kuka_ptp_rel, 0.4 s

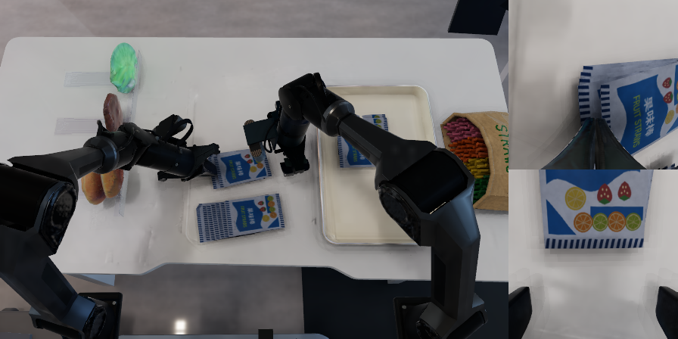R joints 35 122 -90 5 61 -71, 336 -46 36, -3 9 -100, 97 24 -1, 86. L joints -16 107 -48 -65 34 27, 301 107 19, 12 -56 -82, 18 -80 57, 0. Camera -25 -1 857, 36 2 -93, 1 -100 -1

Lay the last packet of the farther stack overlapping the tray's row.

R: PTP_REL {A1 1.22, A2 2.03, A3 -0.74, A4 -0.03, A5 -1.30, A6 1.17}
R: GRIP(86.2)
L: PTP_REL {A1 0.03, A2 0.11, A3 -0.13, A4 0.03, A5 0.03, A6 -0.01}
